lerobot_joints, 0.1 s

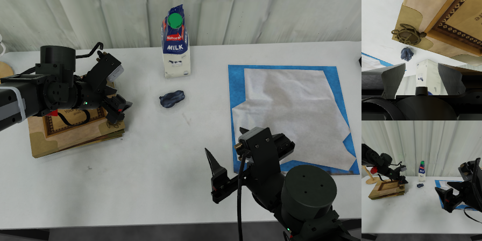R joints 22 93 22 53 -12 0, 354 -76 195, 78 55 -30, -56 83 7, 80. L joints -2 128 83 -15 26 32, 504 163 97, 42 -49 -77, 67 74 -10, 58. Camera 152 -5 702, 44 3 -90, 3 -100 -2
{"right_j1.pos": 21.7, "right_j2.pos": 92.9, "right_j3.pos": 22.3, "right_j4.pos": 52.7, "right_j5.pos": -12.4, "right_j6.pos": -0.1, "right_grip.pos": 95, "left_j1.pos": -2.0, "left_j2.pos": 128.0, "left_j3.pos": 83.2, "left_j4.pos": -15.0, "left_j5.pos": 25.7, "left_j6.pos": 31.9, "left_grip.pos": 69}

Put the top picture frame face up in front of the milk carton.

{"right_j1.pos": 22.8, "right_j2.pos": 100.7, "right_j3.pos": 30.0, "right_j4.pos": 50.2, "right_j5.pos": -17.2, "right_j6.pos": -1.0, "right_grip.pos": 89, "left_j1.pos": 1.1, "left_j2.pos": 124.4, "left_j3.pos": 77.4, "left_j4.pos": -11.4, "left_j5.pos": 26.1, "left_j6.pos": 29.1, "left_grip.pos": 70}
